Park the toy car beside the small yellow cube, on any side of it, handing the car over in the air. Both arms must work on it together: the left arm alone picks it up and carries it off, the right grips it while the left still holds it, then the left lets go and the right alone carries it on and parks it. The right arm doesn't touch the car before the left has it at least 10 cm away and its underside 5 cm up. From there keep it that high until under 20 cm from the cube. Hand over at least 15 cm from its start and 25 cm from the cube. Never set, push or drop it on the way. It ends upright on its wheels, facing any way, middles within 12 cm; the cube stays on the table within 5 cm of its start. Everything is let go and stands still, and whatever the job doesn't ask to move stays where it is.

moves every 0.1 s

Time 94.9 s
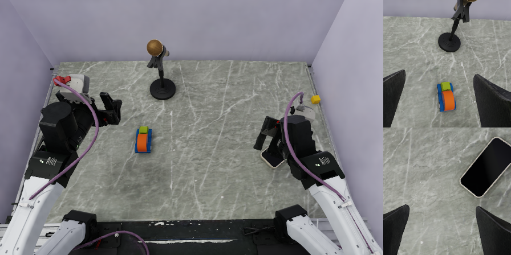C560 R565697351502565576595521479087 L442667368521518596597481482087

L503508502495500501500
L506516505491499502500
L511528509484499504500
L514534512481498505500
L509523510485497504500
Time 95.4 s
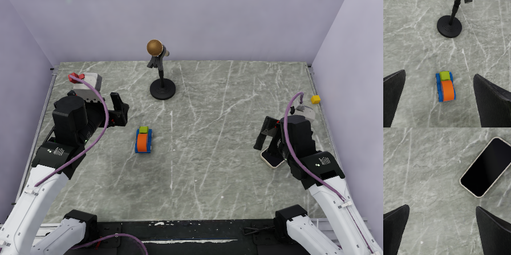C560 R565697351502565576595521479087 L446677371522534591597483483087

L507523508486496504500
L507522507486495504500
L506509507491496502500
L509517510487496503500
L508524510485495504500
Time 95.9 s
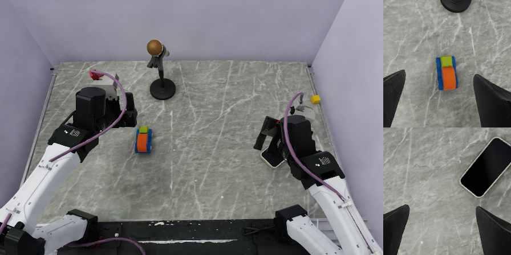C560 R565697351502565576595521479087 L450689374518554582598486488087

L507515509489496503500
L509522509487496504500
L508525508485495504500
L508515509489496503500
L509521509486496504500
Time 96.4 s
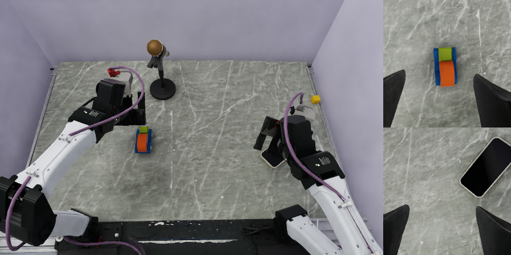C560 R565697351502565576595521479087 L454701377513571570599489492087

L508526507484496505500
L507516507488496504500
L507523506487496504500
L505523503486496505500
L506519505488497504500
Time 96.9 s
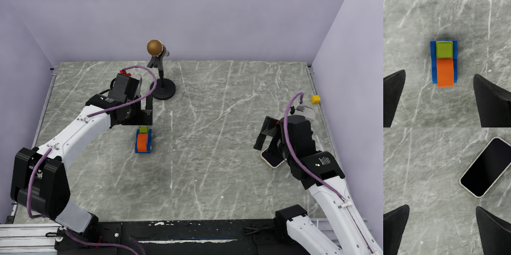C560 R565697351502565576595521479087 L457712380508583555600493496087

L505519505488497505500
L503517501488497504500
L503512501489497504500
L503508501491498503500
L502506499492498503500
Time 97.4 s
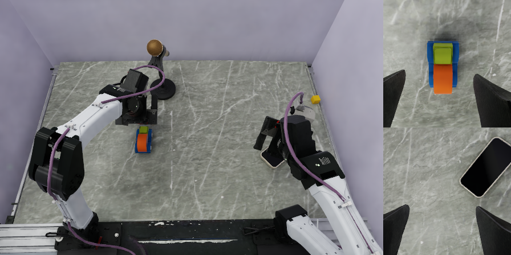C560 R565697351502565576595521479087 L458720382503590542600497499087

L502505497493499502500
L502504498493499502500
L502505498493499502500
L502505498492499502500
L502503498494499502500
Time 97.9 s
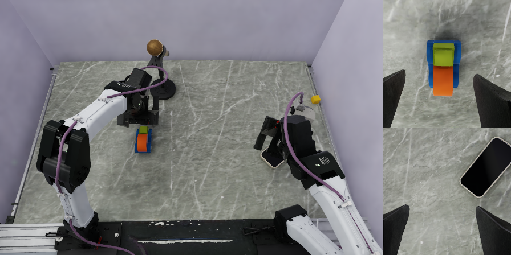C560 R565697351502565576595521479087 L458724382500594535600500500087

L502500497496499501500
L501497497
L502495498
L502495498
L502495499
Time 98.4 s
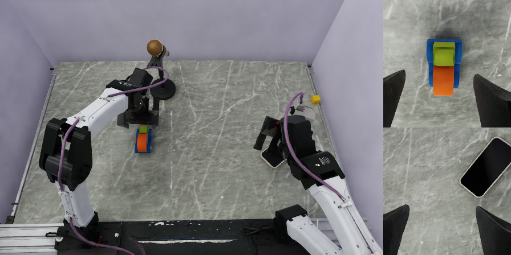C560 R565697351502565576595521479087 L458724381500594533600500500087

L502495499
L502497499
L501499499
hold
hold
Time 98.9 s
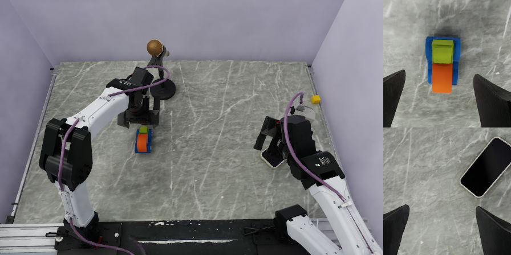C560 R565697351502565576595521479087 L459723381500595532600500501087

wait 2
L501510500497500500500
L502521500495500500500
L502531499493500500500
L502534498493500500500
L501529500495500499500
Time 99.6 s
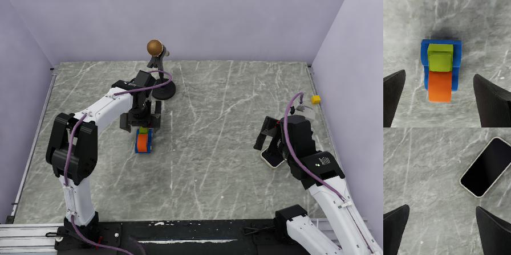C560 R565697351502565576595521479087 L459731381499597525600501500087

L501521501
L500519501
L499519500
L498520498
L497521498
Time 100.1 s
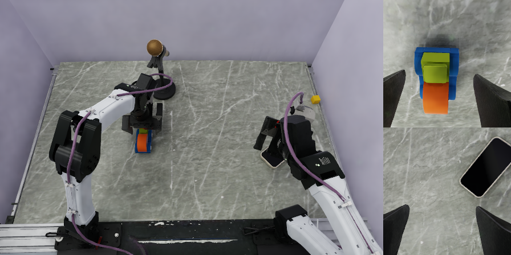C560 R565697351502565576595521479087 L460735381500597525600500500087

L497519498
L497518499
L497518499
L497516498
L497513498
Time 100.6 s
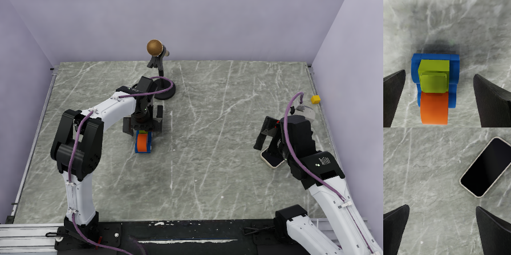C560 R565697351502565576595521479087 L460738381500597525600500500087

L497511497
L497509498
L497509497
L497509497
L497508497
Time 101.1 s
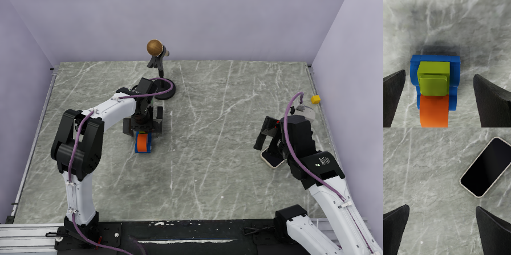C560 R565697351502565576595521479087 L460740381500597525600500500087

L498506498
L499503500
hold
hold
hold
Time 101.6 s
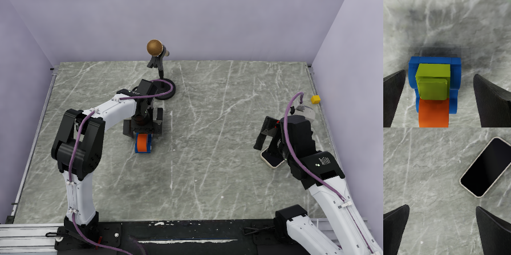C560 R565697351502565576595521479087 L460741380500597524600500500087

hold
hold
R495501499502496500500 L499499500500500500460
R490503497504491499500 L499499500500500500460
R481505495507485498500 L499499500500500500460
R472504495510480498500 L499499500500500501460
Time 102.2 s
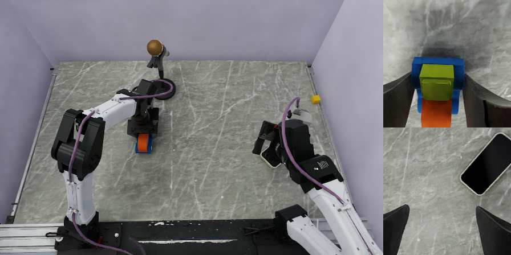C560 R563700349498565576597520485087 L460741380500597524600500500058

R466501496513476498500 L499499500500500500460
R466500498514476498500 L499499500500500500460
R466500499514476498500 L500490500
R465499500514476498500 L500480500
R466498500515477499500 L505466498500496500490
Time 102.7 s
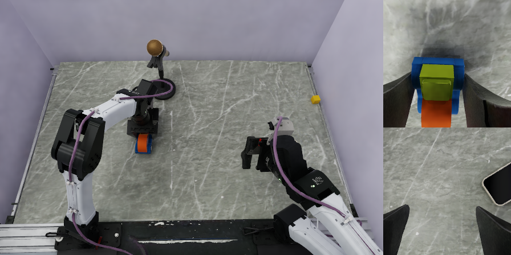C560 R552704346478556579597518515087 L460740380500597523600500500058

R467496501515478499500 L510453497500492500490
R473494502513482500500 L512452498501491500490
R473493503513482500500 L521454492502486500490
R472494502513481500500 L529459484501483501490
R473494501512483500500 L529464483501484501490
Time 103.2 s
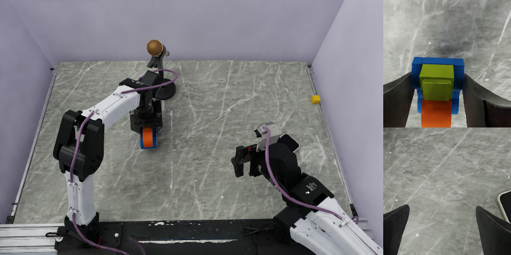C560 R544707345463549579592513536087 L466730379497598522599500512058

R471494501512481500500 L534467483502482501490
R470493502513481501500 L534472483502480501490
R473494502512483501500 L529478484502481502490
R471496502512481500500 L533484483501480502490
R468495503513480500500 L534491482500478503490
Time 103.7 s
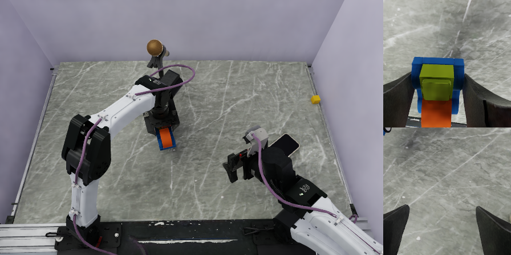C560 R536709344449544574584508553087 L480722375495597523595498530058

R471494503512482501500 L529494484499480504490
R470495504512483501500 L531495483500479504490
R470493505511484502500 L531494482500479503490
R471492506511486502500 L528493484501480503490
R474492506509489503500 L525494485501481503490
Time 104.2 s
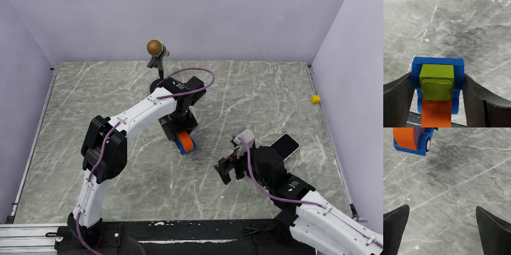C560 R529713345439541568575502566087 L494722370490597520587499549058

R477490506508492503500 L519495486501482504490
R480489507508495504500 L515494489501484504490
R482489506507496504500 L511494490501486504490
R485489506506497504500 L508494490501489504490
R488490506506498503500 L506495491501490504490
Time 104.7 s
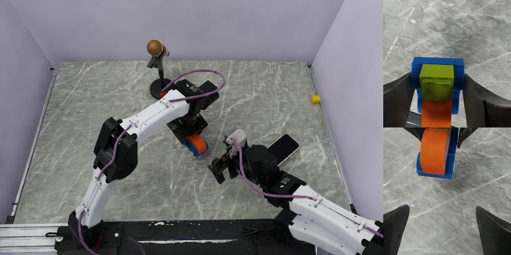C560 R524714347436540566572502569087 L502722367487597518578499563058

R490490506505498503500 L505495491501492504490
R490490506505498503500 L505495492501492504490
R491491506505499503500 L505495492501493504490
R491490506505499503500 L505494492501493504490
R492489505505499503500 L502494493501495504490
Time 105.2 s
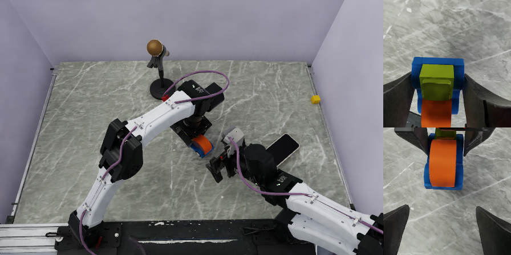C560 R522715348436540565572502570087 L505722366485597517572499569058

R493489504505499503500 L499495493501497504490
R494489503505499503500 L496495494501499504490
R494489503505499503500 L496495495501499504490
R494490503505499502500 L496495495501500504490
R496491502504499502500 L496495495501500504490
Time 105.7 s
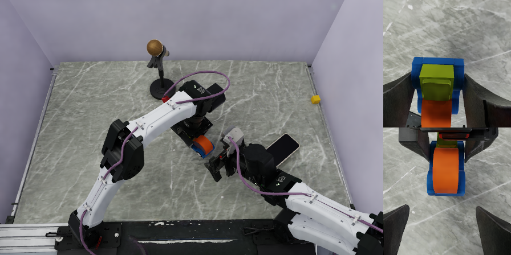C560 R521713348434537566571501570087 L505722366484597516571500571058

R498494502 L497495496501500503490
R499497502 L499496497
R500498501 L499497499
hold
hold
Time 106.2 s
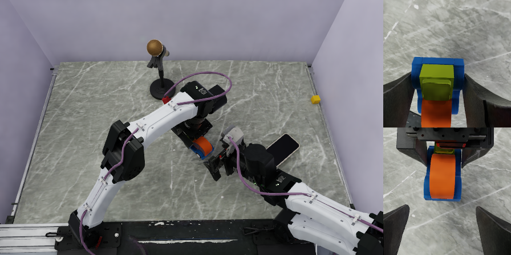C560 R520712349434535566571500571087 L504721364481597517571501571058

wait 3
R494503507
R488505513
R484505516
R483501517
R483489517503500504500
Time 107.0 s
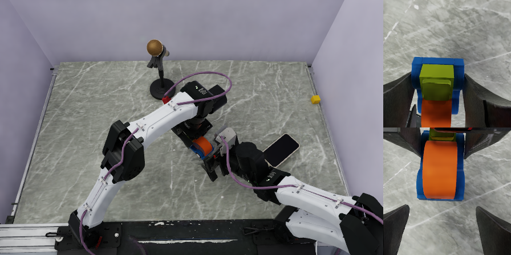C560 R518720351436542564571500570087 L504721364481597517571501571058

R482479518506500506500
R483478517506500506500
R485481515505500505500
R486483514504500505500
R486484514504500504500
